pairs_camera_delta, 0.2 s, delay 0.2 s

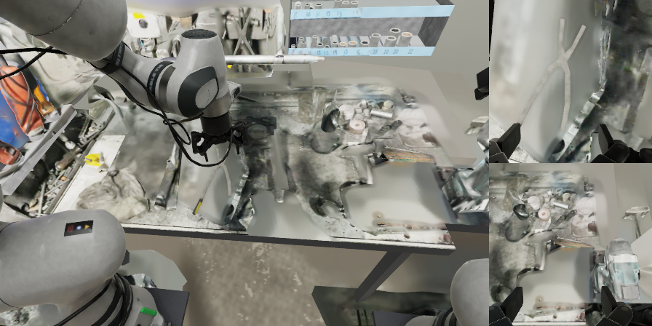R 458 -119 475, 13 20 97, 99 2 -14, 89. L -63 -19 787, 7 66 75, 97 -23 11, 89. Camera 699, -7 -66 -75

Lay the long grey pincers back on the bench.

done
